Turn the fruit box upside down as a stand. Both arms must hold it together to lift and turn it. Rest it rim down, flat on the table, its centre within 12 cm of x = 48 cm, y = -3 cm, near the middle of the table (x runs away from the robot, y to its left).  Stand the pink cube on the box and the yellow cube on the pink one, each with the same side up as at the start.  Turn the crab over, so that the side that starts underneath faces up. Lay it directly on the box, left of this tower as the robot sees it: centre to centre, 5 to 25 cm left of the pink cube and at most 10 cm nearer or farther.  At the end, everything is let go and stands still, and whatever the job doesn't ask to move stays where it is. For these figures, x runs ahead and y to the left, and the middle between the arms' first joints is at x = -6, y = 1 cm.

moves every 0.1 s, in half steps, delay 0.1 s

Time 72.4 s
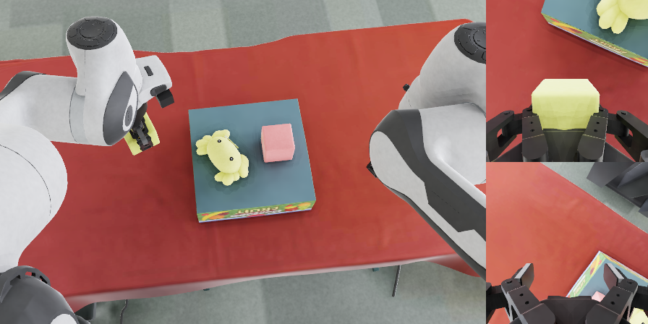C568 R569691327500600500421500439085e584588215 L451715352499600501547502412048e443599245

L656438493496528498490
L665458498497528496490
L675474501497528496490
L679484504497526496490
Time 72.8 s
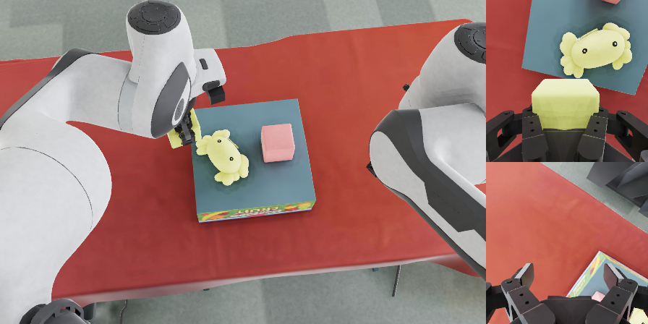C568 R569691327500600500421500439085e584588215 L475706350499600502533502406048e450597242

L680490508494524497490
L678494514494522497490
L673498517496522500490
L644514522496520501490
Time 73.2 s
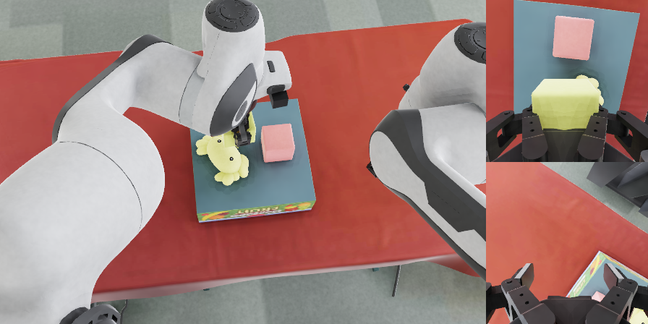C568 R569691327500600500421500439085e584588215 L505703349501600501519501402048e456599246

L616530520496516501490
L570538521496510501490
L534540520
L510528517
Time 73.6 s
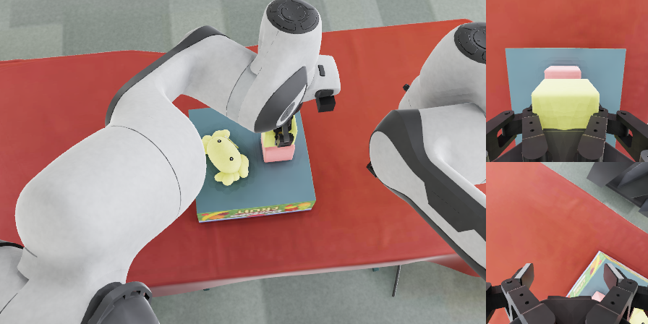C568 R569691328500600500421500439085e584588215 L520707349501600500511500401048e459604252

L502514516
L502504514
L502500512
L502500512
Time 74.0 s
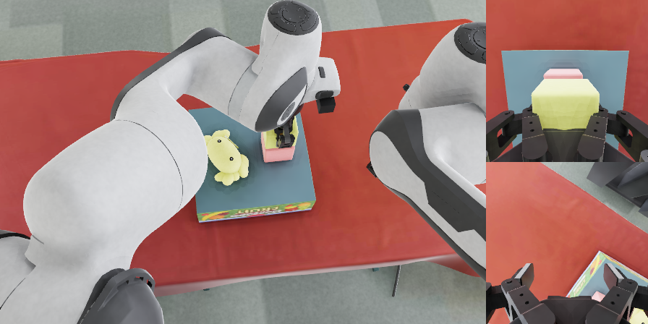C568 R569691328500600500421500439085e584588215 L520709350501600499512499401048e459605254

L503502510
L503502510
L503502510
L503502510
L503502510
L503502510
L503502508
L503504506
L504504502
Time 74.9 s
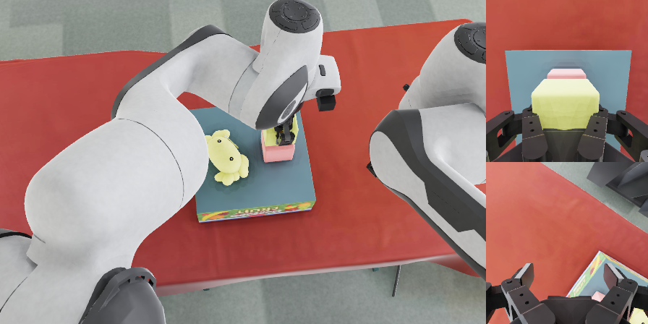C568 R569691328500600500421500439085e584588215 L520708351501600500511500401048e459605255

hold
hold
hold
hold
L500504500
